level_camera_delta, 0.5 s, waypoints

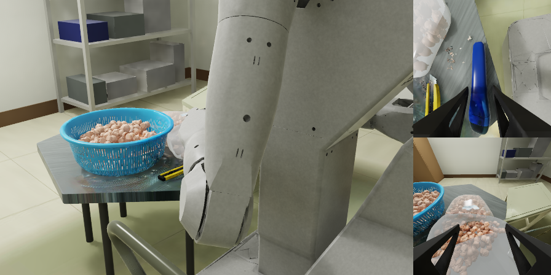R 64 400 1413, -70 35 62, 66 1 75, 89. L 22 554 1122, 19 89 43, 69 19 -70, 46. Camera 571, 0 36 93, 100 1 0

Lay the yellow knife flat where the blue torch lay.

R498501493500494496500 L499486498501500501501
